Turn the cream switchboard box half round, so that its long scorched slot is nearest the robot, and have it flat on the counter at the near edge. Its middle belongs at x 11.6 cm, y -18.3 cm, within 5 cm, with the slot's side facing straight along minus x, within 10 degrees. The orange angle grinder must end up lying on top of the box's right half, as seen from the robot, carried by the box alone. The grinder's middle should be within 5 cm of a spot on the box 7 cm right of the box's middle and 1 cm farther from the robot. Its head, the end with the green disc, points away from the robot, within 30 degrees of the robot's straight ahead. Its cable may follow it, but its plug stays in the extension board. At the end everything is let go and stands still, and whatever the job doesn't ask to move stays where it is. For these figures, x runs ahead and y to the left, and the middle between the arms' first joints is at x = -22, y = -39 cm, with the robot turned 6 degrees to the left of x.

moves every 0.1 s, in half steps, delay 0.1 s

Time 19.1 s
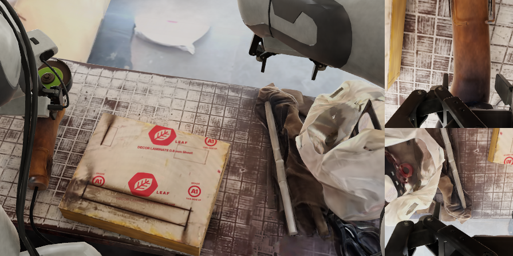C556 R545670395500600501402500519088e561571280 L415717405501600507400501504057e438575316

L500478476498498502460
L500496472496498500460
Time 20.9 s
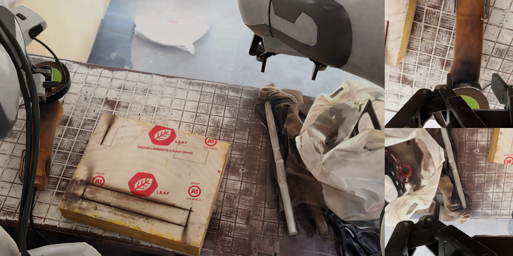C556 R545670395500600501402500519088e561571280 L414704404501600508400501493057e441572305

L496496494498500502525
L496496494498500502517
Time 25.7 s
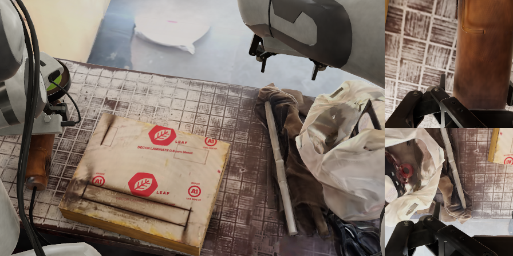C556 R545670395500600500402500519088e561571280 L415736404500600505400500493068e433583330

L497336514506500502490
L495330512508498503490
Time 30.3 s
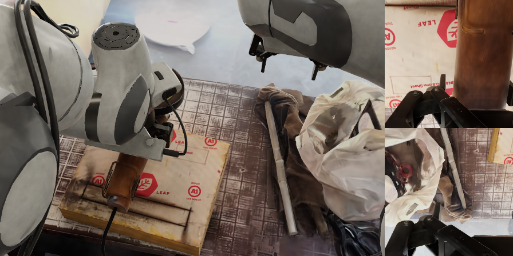C556 R545670395500600500402500519088e561571280 L475714381501600505403500524068e452571294

L582504446504506500490
L563518455504504500490
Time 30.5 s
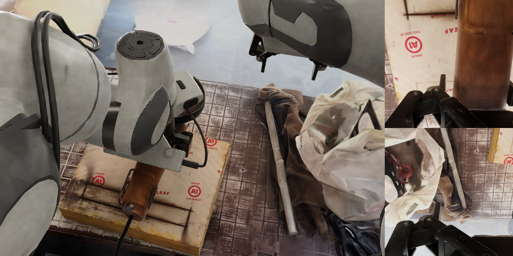C556 R545670395500600500402500519088e561571280 L486714376502600505404500529068e454571292

L536530469
L518540479
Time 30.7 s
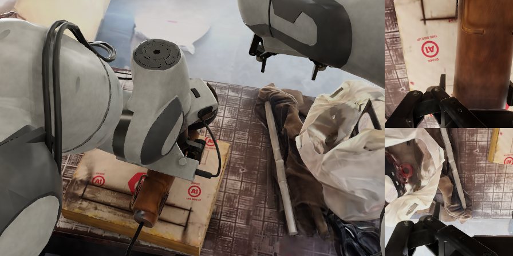C556 R545670395500600500402500519088e561571280 L491715373502600506405500531068e455571292

L507542487
L501540492
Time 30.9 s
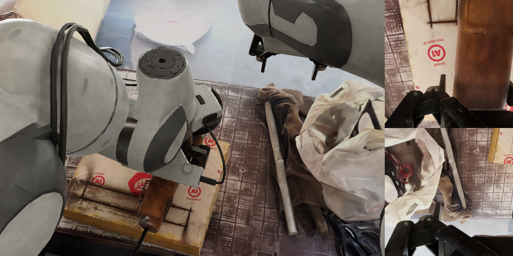C556 R545670395500600500402500519088e561571280 L493717372502600506405500531068e455571294

L498534496
L498528496
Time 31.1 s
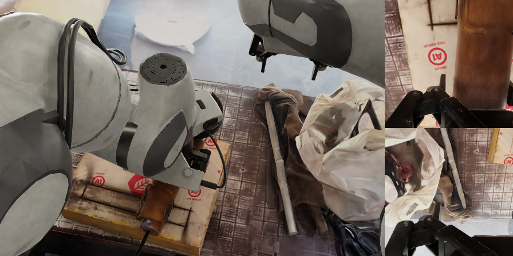C556 R545670395500600500402500519088e561571280 L493720372502600506405500531068e456571297

L496522494
L497520492
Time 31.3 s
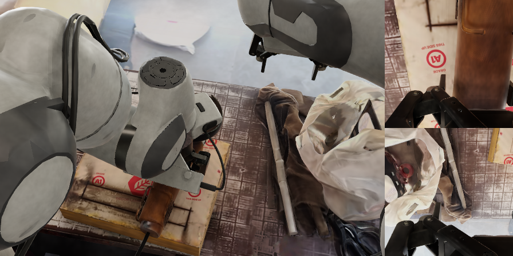C556 R545670395500600500402500519088e561571280 L493722372502600506405500531068e456572300

L497520488
L495524484
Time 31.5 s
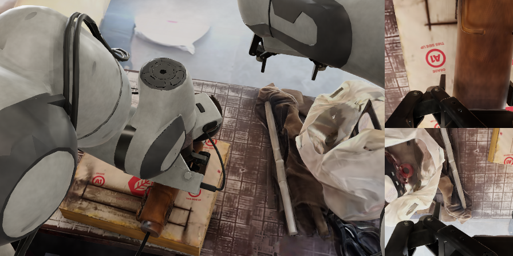C556 R545670395500600500402500519088e561571280 L493722372502600507405500531068e456572300

L495524480500498500519
L495524480498498500519
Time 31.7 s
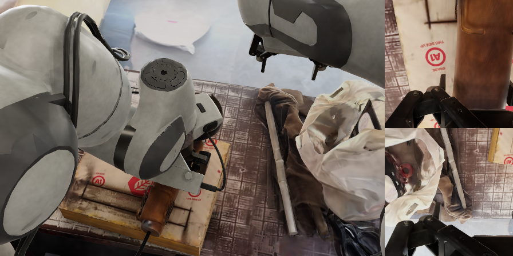C556 R545670395500600500402500519088e561571280 L493722373502600508405500531068e456572300

L494524478498498500519
L492526473494498502513
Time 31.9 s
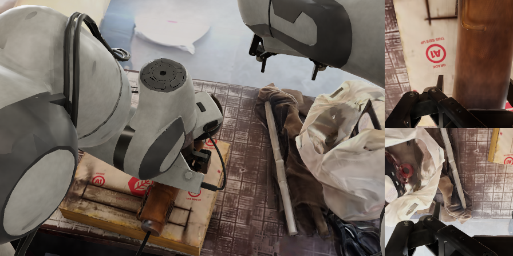C556 R545670395500600500402500519088e561571280 L494722374503599510405500531078e456572301

L487530465492498505505
L487532463492496505500
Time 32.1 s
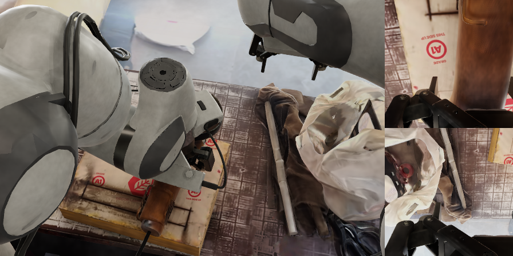C556 R545670395500600500402500519088e561571280 L494721375504599511405500531087e456572301

L487530463492498503500
L490526471492498503500
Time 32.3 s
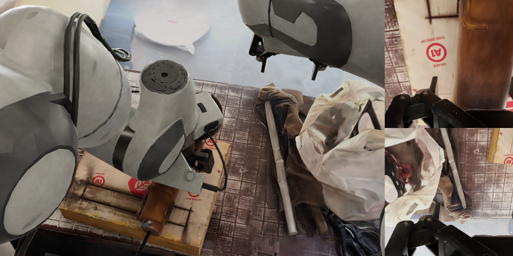C556 R545670395500600500402500519088e561571280 L494722374503599510405500531087e456572301

L493518482
L498508494
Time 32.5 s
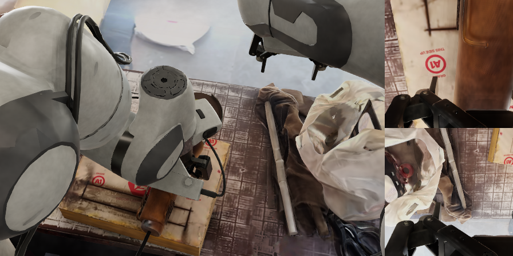C556 R545670395500600500402500519088e561571280 L493724370502600507405499530087e456572302

hold
L502498504
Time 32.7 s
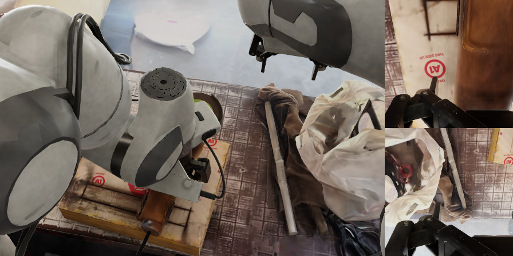C556 R545670395500600500402500519088e561571280 L492725369501600506404499530087e456572302

L502476504
L502456504
L502426502
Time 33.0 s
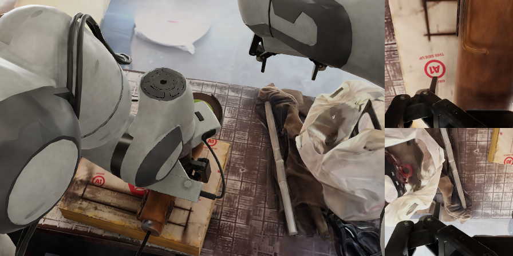C556 R545670395500600500402500519088e561571280 L492725370502600506404500529087e456572302

L502398498
L502368496
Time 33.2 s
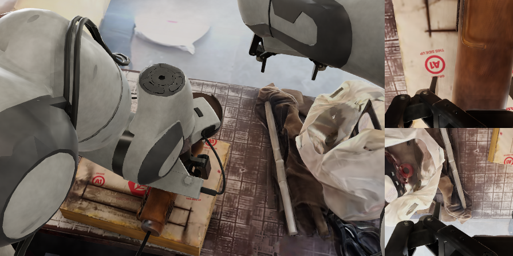C556 R545670395500600500402500519088e561571280 L492722370502600506404500528087e456571298

L499348492
L487342491
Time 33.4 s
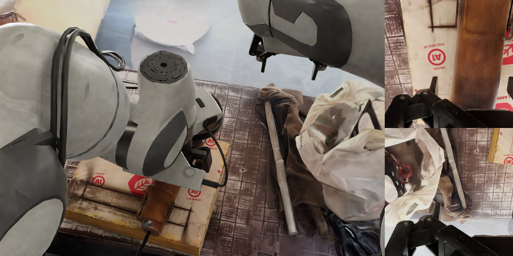C556 R545670395500600500402500519088e561571280 L492715371501600506404499528087e455571289

L477344490502506496500
L463360489500506496500
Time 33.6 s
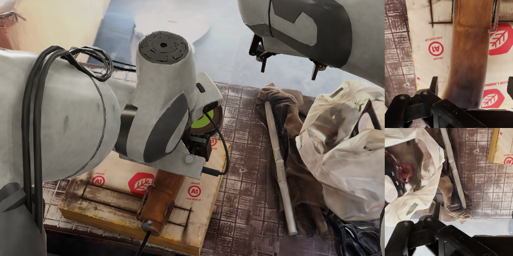C556 R545670395500600500402500519088e561571280 L491704371499600507404497527087e453571278

L457378487500506494500
L457400487498506494500
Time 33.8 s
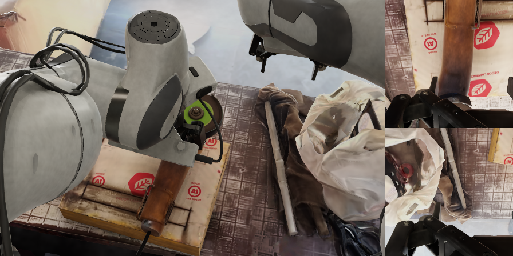C556 R545670395500600500402500519088e561571280 L487695372499600508404497527087e451572269

L459416489498506494500
L475442490496506494500
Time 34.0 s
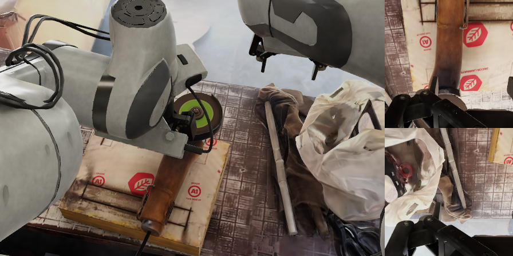C556 R545670395500600500402500519088e561571280 L484690372499600508404497527087e449574264

L487462491496508494500
L497476492496508496500
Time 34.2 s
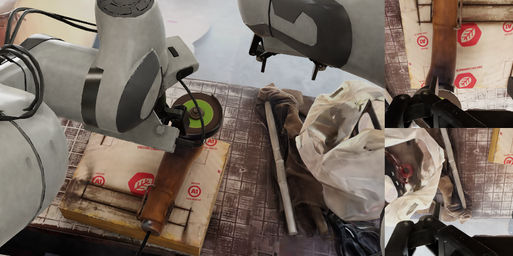C556 R545670395500600500402500519088e561571280 L481685371500600509404498526087e448575259

L503484492496508496500
L505486492496508496500
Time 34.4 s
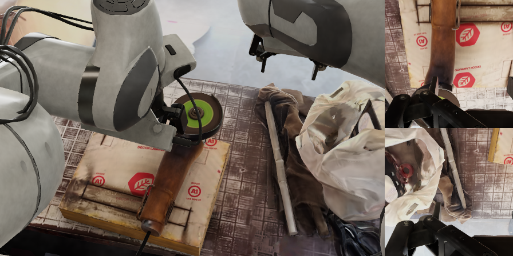C556 R545670395500600500402500519088e561571280 L481684371500600509404498526087e448575258

L505486492496508496500
L506486494498506496500
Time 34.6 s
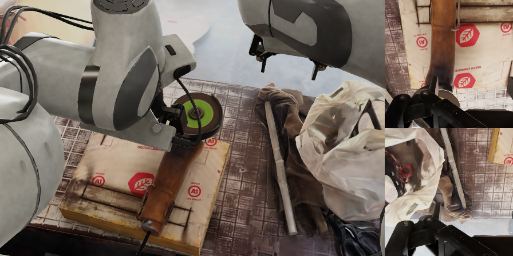C556 R545670395500600500402500519088e561571280 L480684371500600508404498528087e448576258

L506488496
L508492495
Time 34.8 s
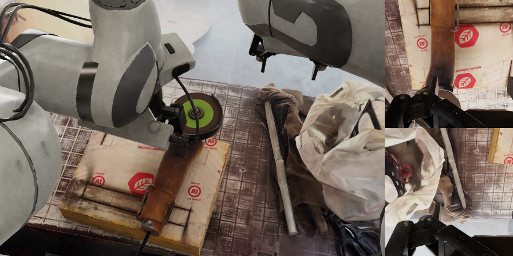C556 R545670395500600500402500519088e561571280 L480683371500600507404498529087e448576258

L508498495
L508502495
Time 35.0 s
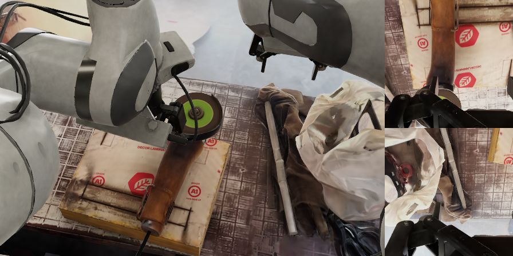C556 R545670395500600500402500519088e561571280 L480682371501600507405499530087e448576257

L506504498
L502504498
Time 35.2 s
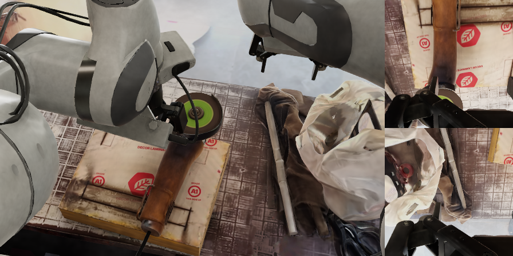C556 R545670395500600500402500519088e561571280 L481682371502600507405499530087e447576257

hold
L498504500
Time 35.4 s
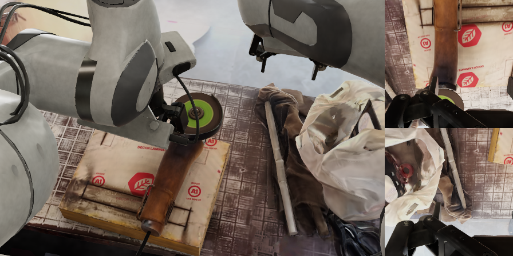C556 R545670395500600500402500519088e561571280 L481682370502600507405500530087e447576257

L498504500
L498504500
L500504500
L500504500
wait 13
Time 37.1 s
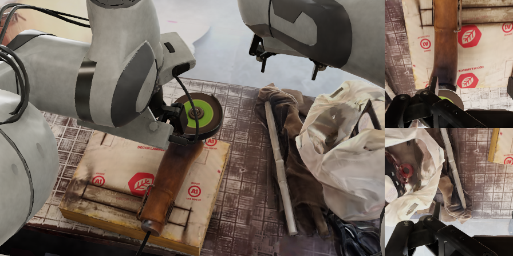C556 R545670395500600500402500519088e561571280 L481682370502600507405500530087e447576257

hold
hold
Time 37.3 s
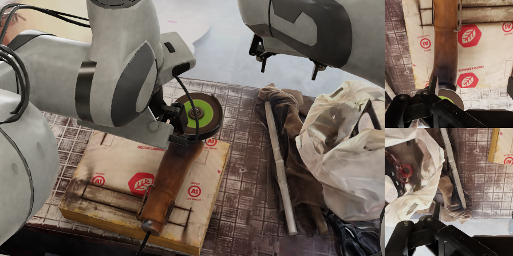C556 R545670395500600500402500519088e561571280 L481682370502600507405500530087e447576257

done
